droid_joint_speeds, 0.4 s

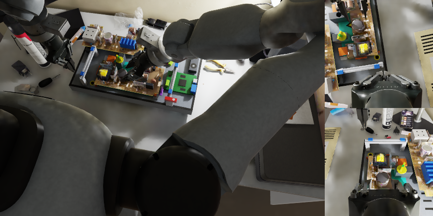R joints -146 -55 73 104 70 -7 -17, 398 2 112, 3 63 -77, 100 -5 0, 48. L joints 115 65 -48 -116 -66 17 28, 356 166 154, -2 -11 -99, -98 21 0, 6. Camera -36 -206 865, 39 7 -92, 17 -99 0

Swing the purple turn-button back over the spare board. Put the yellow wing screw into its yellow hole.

[0.23, -0.01, -0.09, -0.01, -0.37, 0.08, -0.34, 0.53, 0.25, 0.43, -0.36, 0.49, 0.14, -0.03, 0.33, 0.86]
